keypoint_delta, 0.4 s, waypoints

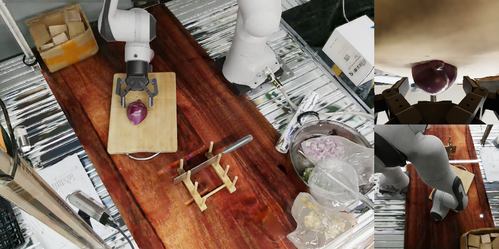R -154 958 599, 0 50 -87, 100 0 0, 85. Camera 1000, 2 88 48, 100 -2 0

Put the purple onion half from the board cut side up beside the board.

R498508488540500501460500501
